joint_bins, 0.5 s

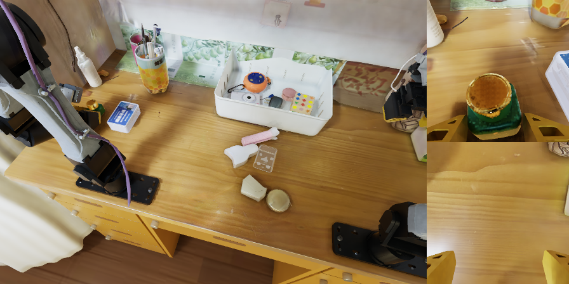R joints -3 76 66 -68 -2 -8, 256 -321 151, 21 2 -98, 8 -100 0, 65. L joints 80 97 30 -25 63 87, 179 484 25, 87 -16 -46, -15 -99 6, 39. Camera -198 20 560, 56 13 -82, 25 -97 1

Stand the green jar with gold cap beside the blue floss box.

128 128 128 128 128 128 179 128 136 126 137 128 129 0
